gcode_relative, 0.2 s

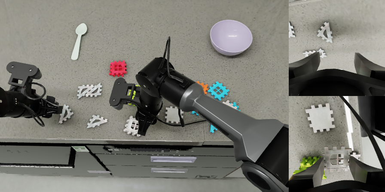R 280 9 64, 0 11 -99, -97 22 3, 47. L 288 299 90, 43 -13 -89, 19 98 -5, 62. Camera 4 -5 715, 45 4 -89, 2 -100 -3

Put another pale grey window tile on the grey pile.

T1 G91 G1 X-9.6 Y18.8 Z-15.4 A-0.7 B0.9 C0.0 S1.8
T2 G91 G1 X0.0 Y0.0 Z0.0 A0.0 B0.0 C0.0 S62.3
